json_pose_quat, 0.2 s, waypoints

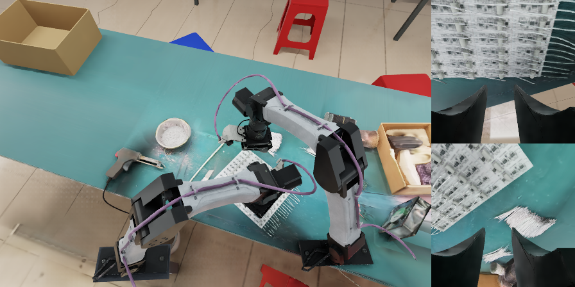R 346 -124 69, -4 -1 -100, 100 4 -4, 34. L 137 -65 48, 13 -12 -98, -72 -69 -1, 33. Camera -48 47 815, 49 0 -87, -3 -100 -2
{"right": {"position": [0.346, -0.124, 0.069], "rotation": [0.013, -0.691, -0.722, 0.016], "gripper": 0.034}, "left": {"position": [0.137, -0.065, 0.048], "rotation": [0.032, 0.916, -0.391, 0.083], "gripper": 0.033}}

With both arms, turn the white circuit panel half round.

{"right": {"position": [0.358, -0.100, 0.078], "rotation": [0.002, -0.501, -0.865, 0.011]}, "left": {"position": [0.137, -0.065, 0.049], "rotation": [0.033, 0.916, -0.392, 0.083], "gripper": 0.034}}
